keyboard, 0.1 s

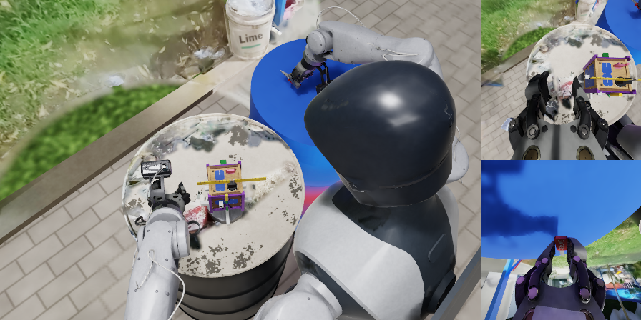R 209 1122 1015, -24 96 14, -81 -12 -58, 22. L -179 957 492, -10 58 81, 99 -1 14, 41. Camera 1192, 0 86 52, 100 0 0

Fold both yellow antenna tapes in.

R> a7 r6 s10 k4 e3 j6 x22 L> d23 r8 w3 k3 z5
